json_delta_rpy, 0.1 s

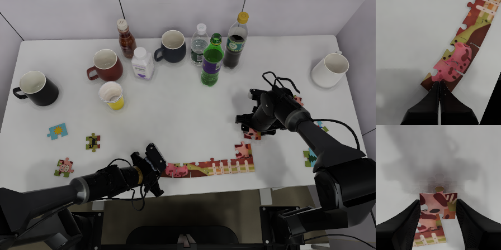R 280 -234 38, 0 2 -100, -17 -99 -2, 51. L 159 67 14, 27 -45 -85, -84 -55 2, 0. Camera -3 -2 848, 35 -3 -94, -2 -100 2

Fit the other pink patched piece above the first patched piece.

{"right": {"position": {"x": -1.8, "y": 5.8, "z": -1.8}, "rotation": {"roll": 0.0, "pitch": 0.1, "yaw": 1.8}, "grip": 0.40}}
